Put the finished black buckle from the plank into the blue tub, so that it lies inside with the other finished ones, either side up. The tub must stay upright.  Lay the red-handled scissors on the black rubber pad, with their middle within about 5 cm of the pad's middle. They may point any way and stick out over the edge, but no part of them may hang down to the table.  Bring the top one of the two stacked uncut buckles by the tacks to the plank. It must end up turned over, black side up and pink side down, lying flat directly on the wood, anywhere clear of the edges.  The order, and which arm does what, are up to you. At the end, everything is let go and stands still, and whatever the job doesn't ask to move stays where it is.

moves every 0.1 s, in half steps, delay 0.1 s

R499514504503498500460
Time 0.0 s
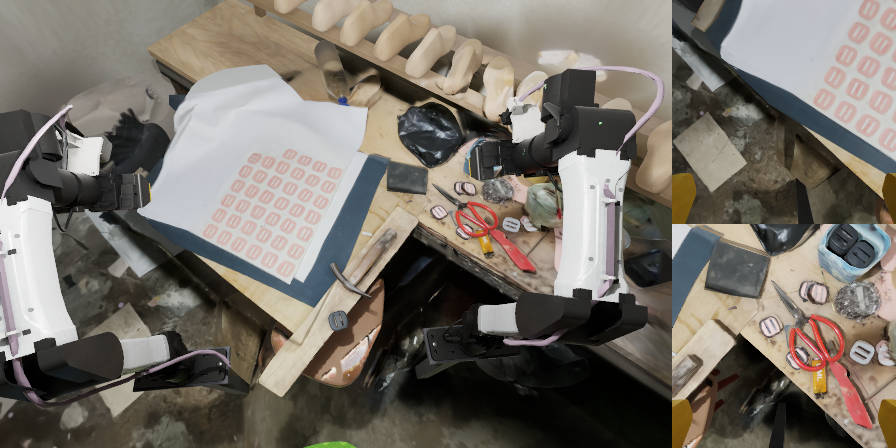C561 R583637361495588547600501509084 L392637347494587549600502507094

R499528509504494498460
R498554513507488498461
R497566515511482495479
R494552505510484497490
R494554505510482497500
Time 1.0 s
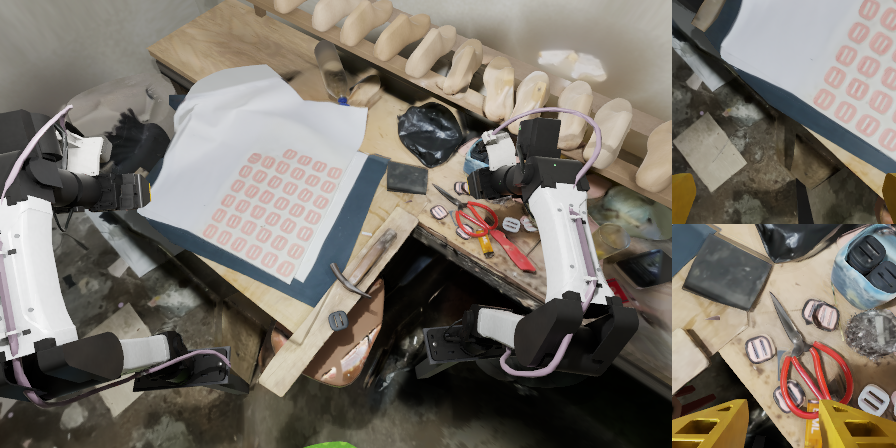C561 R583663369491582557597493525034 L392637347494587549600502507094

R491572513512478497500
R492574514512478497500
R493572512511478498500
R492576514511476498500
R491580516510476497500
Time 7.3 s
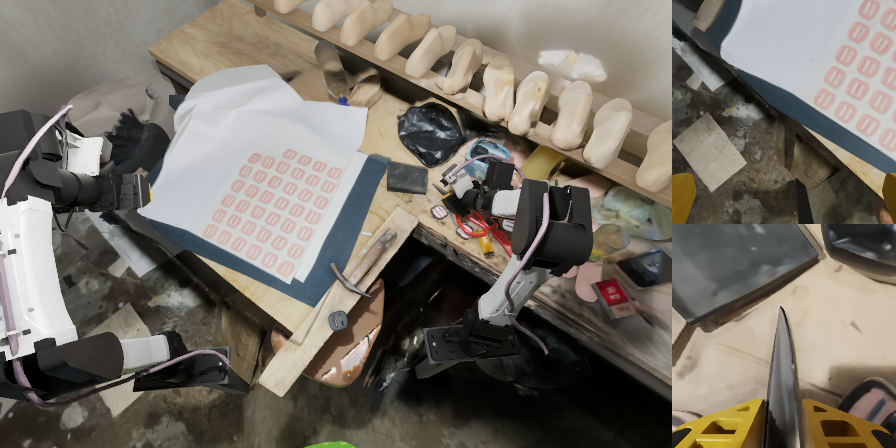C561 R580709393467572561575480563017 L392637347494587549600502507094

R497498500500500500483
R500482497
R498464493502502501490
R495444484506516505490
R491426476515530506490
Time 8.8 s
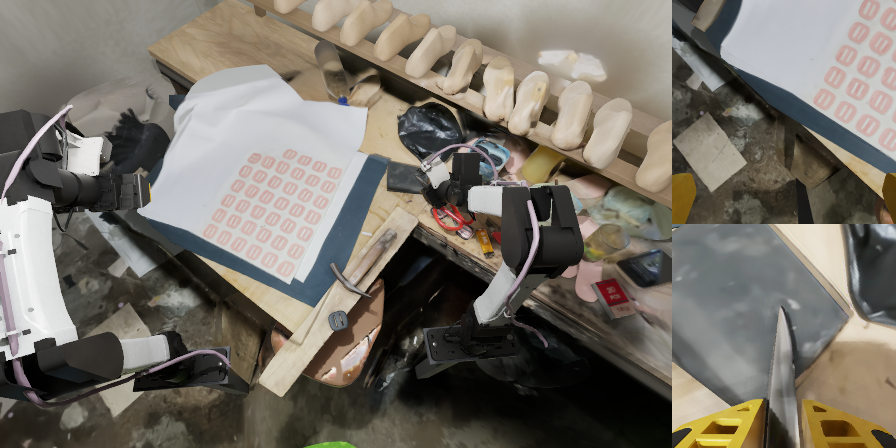C561 R564704399478575562581479554017 L392637347494587549600502507094

R425450582511504508490
R430450575511504508490
R439450570513504509490
R453450557513504509490
R459456549512504511490
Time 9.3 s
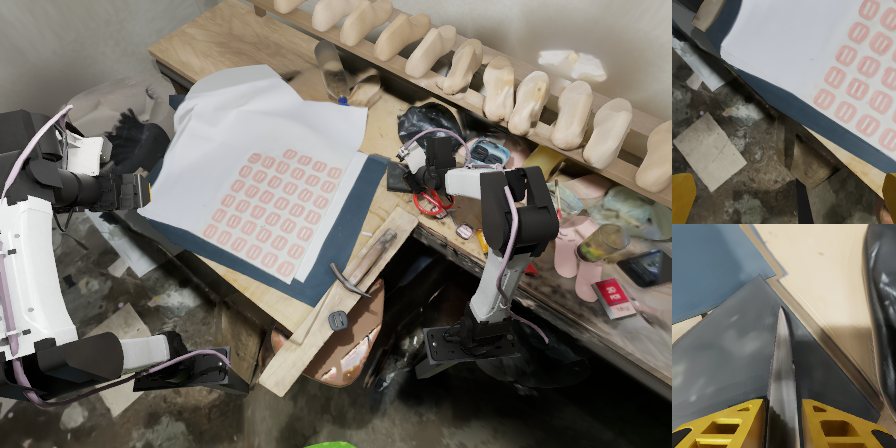C561 R552704410478576562581479554017 L392637347494587549600502507094

R460458545512502511490
R461460543512502511490
R463458540512502511490
R469458532512500511490
R473464527512500511490
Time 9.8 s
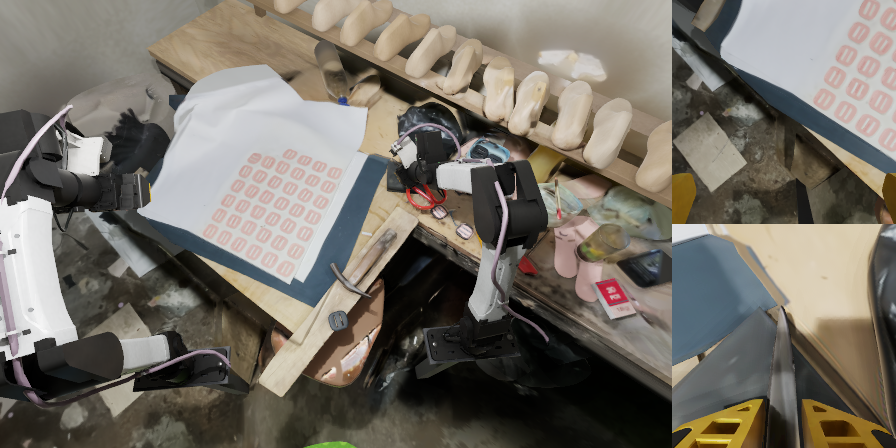C561 R549705414479575562582479553017 L392637347494587549600502507094

R474470526512500511490
R473474527510500510490
R471480526510498510490
R472480524510498510490
R473480520509498511490
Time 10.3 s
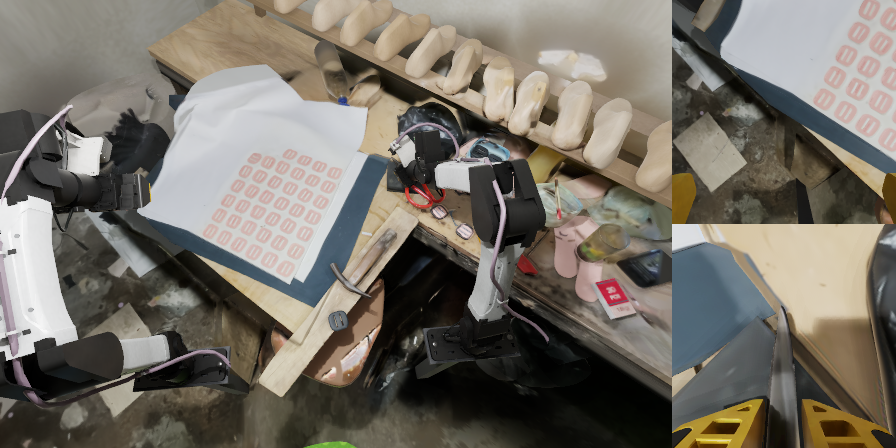C561 R549705415479574563582478553017 L392637347494587549600502507094

R474480518507498510490
R474480518507498510490
R474480518507498510490
R474480518507498510490
R478480513506498509490
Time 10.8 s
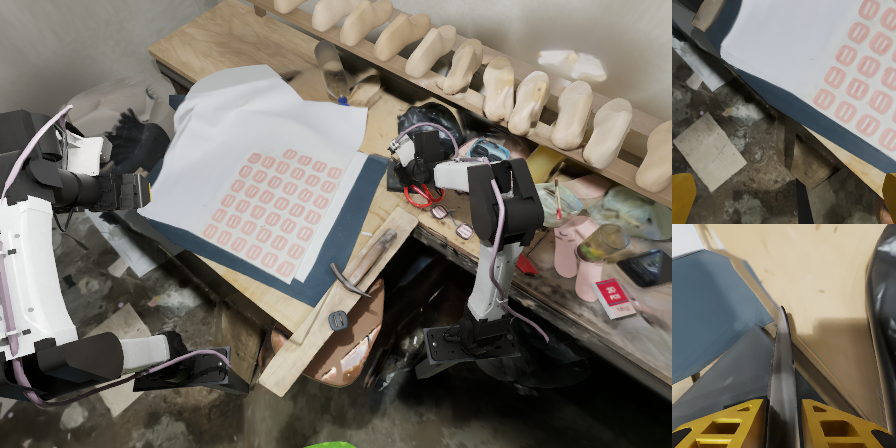C561 R548705416479573565583478552017 L392637347494587549600502507094

R484480508505498506490
R484480508505498506490
R485482507504498505490
R491482506504498505490
R498482506
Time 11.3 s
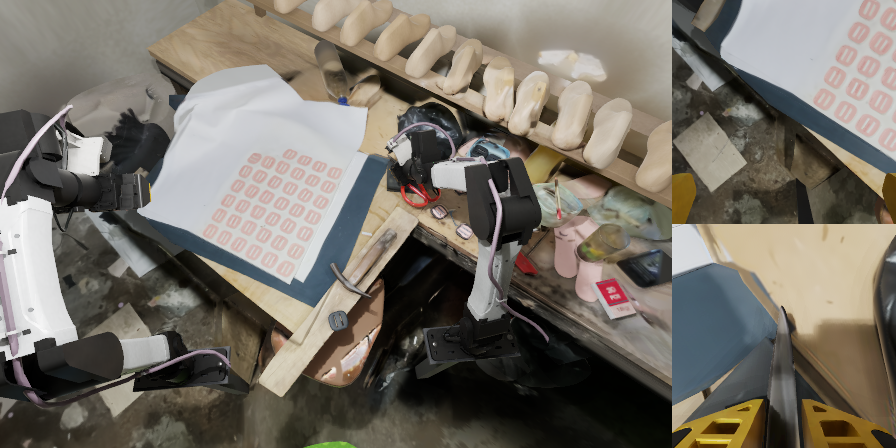C561 R546705417476573565583480553017 L392637347494587549600502507094

R504486505
R504486505
R505486506
R506488505
R505490504
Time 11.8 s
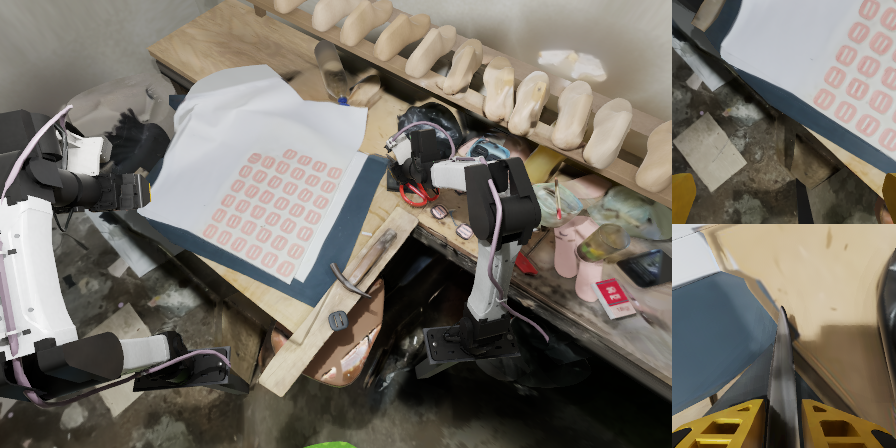C561 R545704417476572565583480553017 L392637347494587549600502507094

R502492501
R502492501
R502492501
R502492501
R502492501
R502492501
R502492501
R502492501
R502494501
R500496500
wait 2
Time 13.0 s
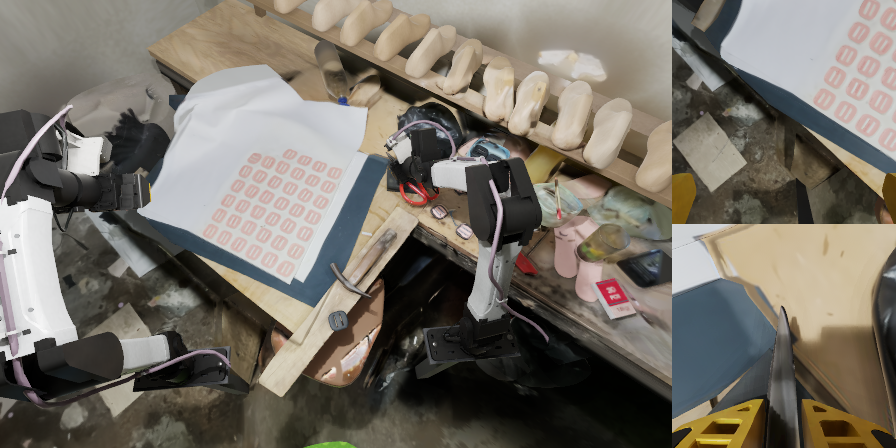C561 R545703417476572565583480553017 L392637347494587549600502507094

hold
R501500498500500500528
R501500498500500500528
R501502498500500500521
R501510498
R502514497
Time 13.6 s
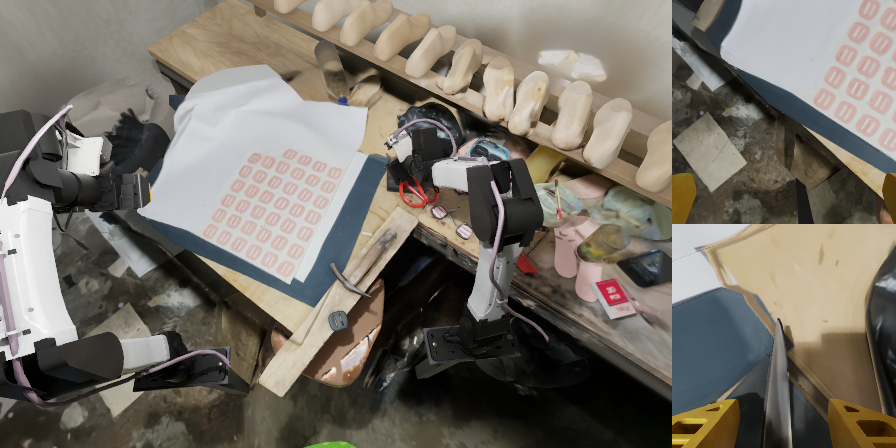C561 R545701418475570567583479552044 L392637347494587549600502507094

R502514497
R500496493
R497476490496498499500
R486448468494496501520
R474416454499494504520
R468416439504492505509
R458446422501492506500
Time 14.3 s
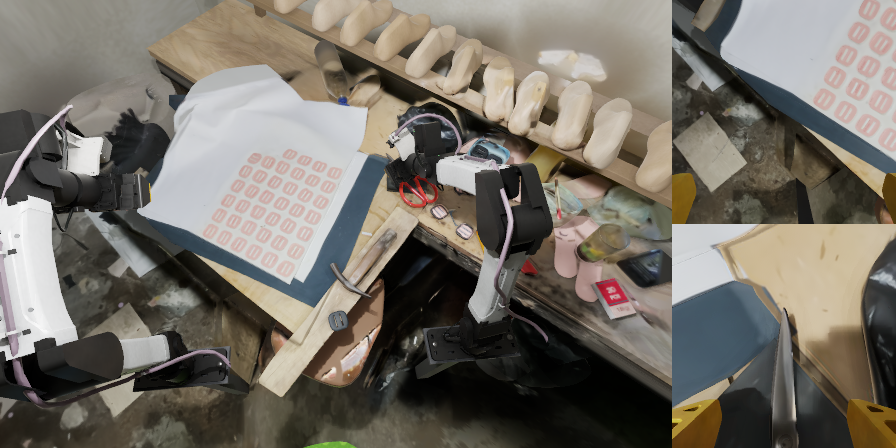C561 R544688411474570567582480554063 L392637347494587549600502507094

R459490403492492504500
R472522420486494502500
R476520421486496502500
R474512417489496502500
R468506402489496502500
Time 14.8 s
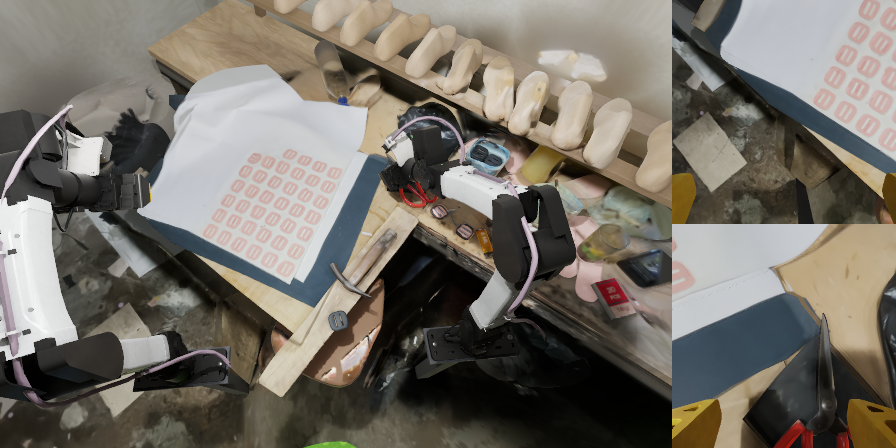C561 R538686398469571563580483558063 L392637347494587549600502507094

R474506427492498501500
R479512427492498501500
R480520419490500500500
R476522403488498499500
R482518427491500499500
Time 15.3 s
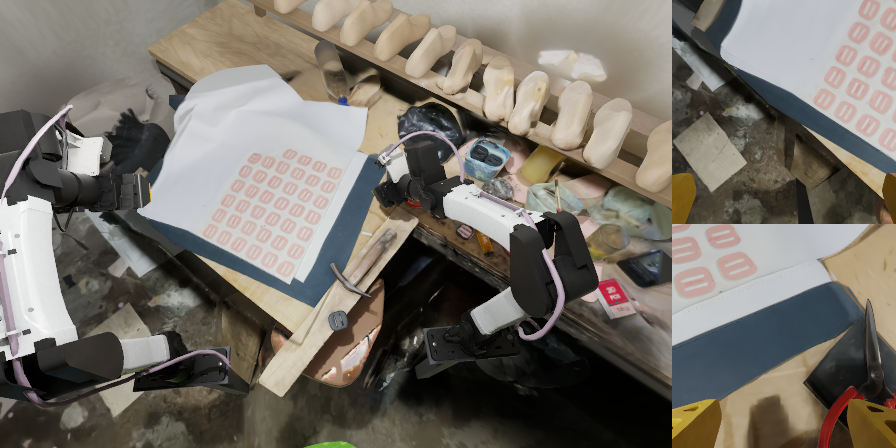C561 R532683383464571561577486562063 L392637347494587549600502507094

R485518429491500499500
R483524421490500497500
R478528405488500496500
R485524429491502499500
R488524432491504499500
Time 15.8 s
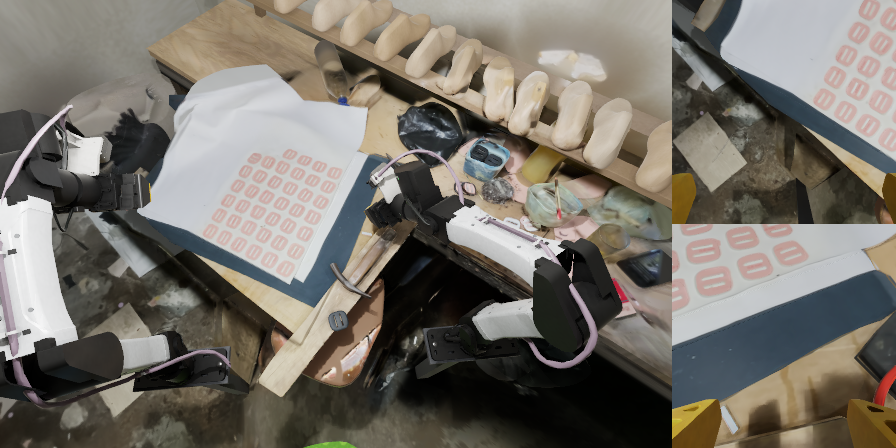C561 R526681369460570558575489565063 L392637347494587549600502507094

R488528425491502496500
R482528410491500496500
R491524434491502496500
R493526435491504496500
R492528427491504496500
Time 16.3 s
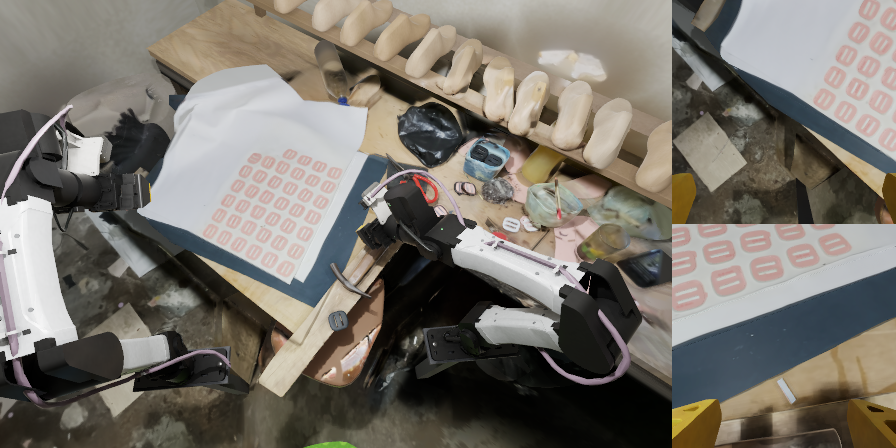C561 R521680356457571556573491568063 L392637347494587549600502507094

R485530412491502496500
R494526436494506495500
R497530440494508495500
R495534432495506494500
R492536420495504494500
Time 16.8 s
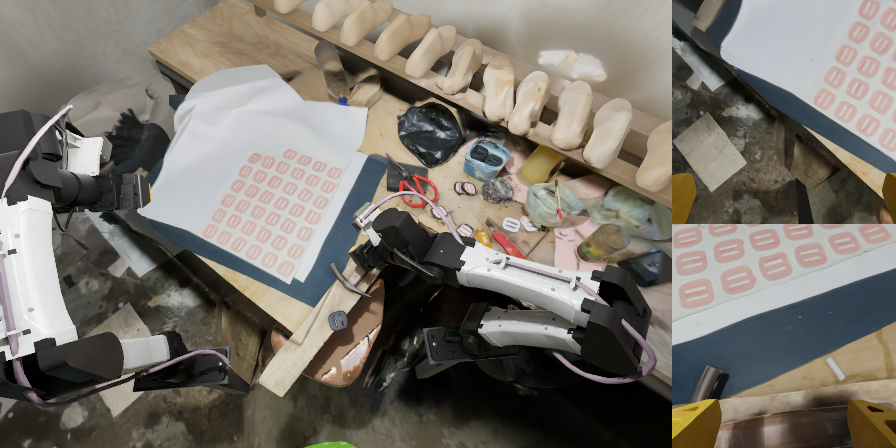C561 R515681340453572552570494571063 L392637347494587549600502507094

R498530442495508494500
R500532446496510495500
R498534439496508495500
R493536425496506495500
R502534447498508493500
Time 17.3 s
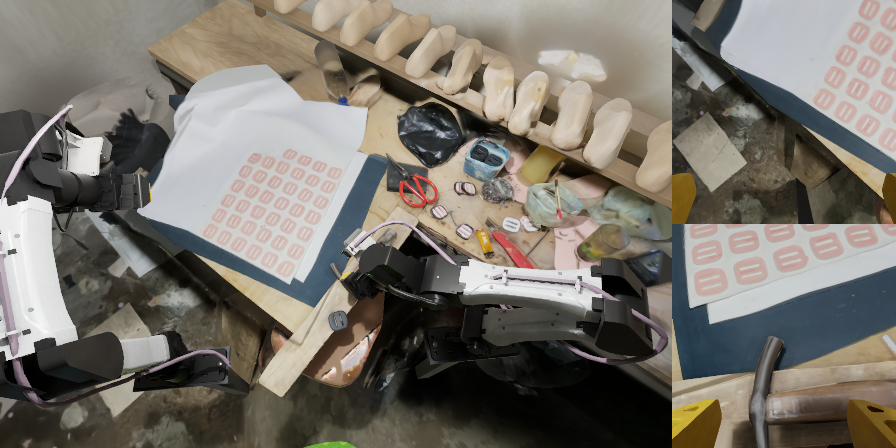C561 R509682325450572548567498574063 L392637347494587549600502507094

R499538450499510494500
R497542443500508493500
R494546434499506492500
R500540453500508493500
R500534463502510494500
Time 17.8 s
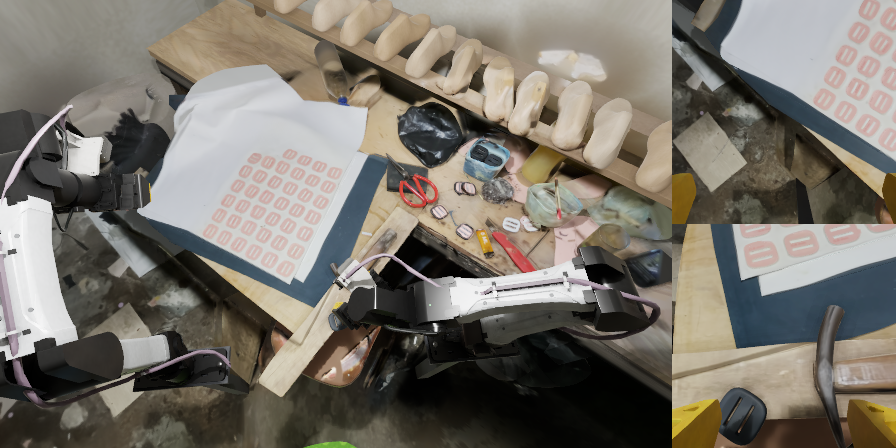C561 R505687310449573544566500576063 L392637347494587549600502507094

R498528469504508495500
R497526470504506495500
R498520476504506498500
R497514480506506499500
R496510485506506499500
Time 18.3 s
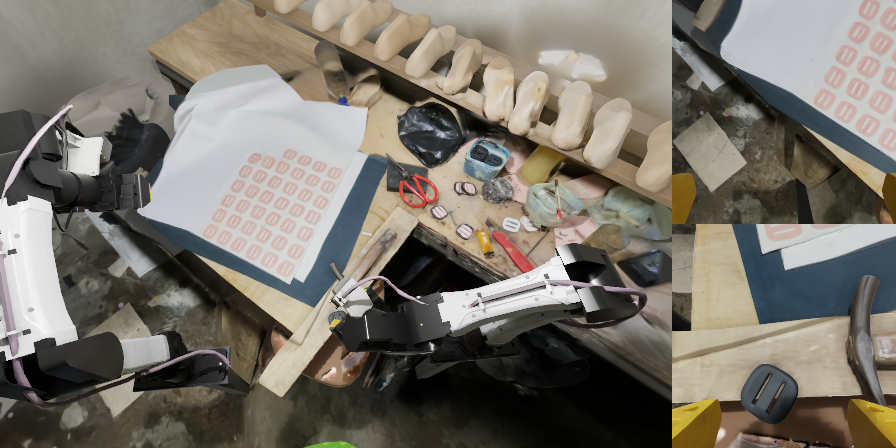C561 R504690303449574544566501575063 L392637347494587549600502507094

R494510488506506499500
R493508490506504499500
R494506488506504499500
R492506487506502499500
R494504491506502499500
